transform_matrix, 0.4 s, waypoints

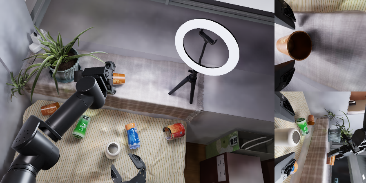R 343 -25 137, 76 65 -9, 65 -76 0, 82. L 708 59 219, 45 -29 -84, 89 19 41, 82. Camera 167 24 1144, 47 -8 -88, 11 -98 15
right matrix: 0.069 0.651 0.756 0.343 0.063 -0.759 0.648 -0.025 0.996 0.003 -0.094 0.137; gripper: 0.082
left matrix: -0.040 0.891 0.451 0.708 0.936 0.191 -0.295 0.059 -0.349 0.411 -0.842 0.219; gripper: 0.082

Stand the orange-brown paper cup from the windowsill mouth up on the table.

right matrix: 0.069 0.651 0.756 0.343 0.063 -0.759 0.648 -0.025 0.996 0.003 -0.093 0.137
left matrix: -0.031 0.891 0.452 0.709 0.936 0.184 -0.299 0.059 -0.349 0.414 -0.840 0.220; gripper: 0.077
